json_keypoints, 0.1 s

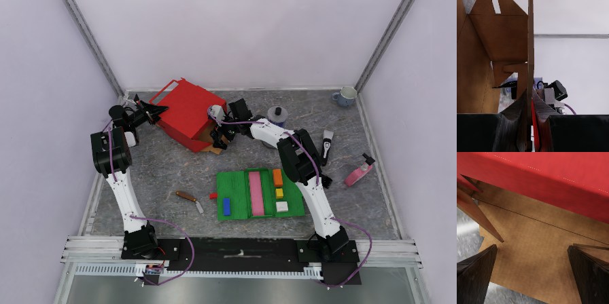R 457 86 32, 20 78 -59, 95 -29 -6, 86. L 543 302 124, 68 -73 0, 0 0 100, 2. Camera -153 -5 970, 50 4 -87, 2 -100 -4
{"right": {"points": [432.9, -7.7, 102.4, 406.4, 101.8, 35.1, 507.8, 70.8, 28.7]}, "left": {"points": [460.7, 389.3, 123.4, 542.8, 301.8, 135.0, 542.8, 301.7, 112.5]}}

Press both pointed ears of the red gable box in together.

{"right": {"points": [430.0, -5.5, 107.0, 416.6, 104.8, 37.2, 514.7, 64.2, 35.0]}, "left": {"points": [460.7, 389.3, 123.4, 542.8, 301.8, 133.8, 542.8, 301.7, 113.8]}}
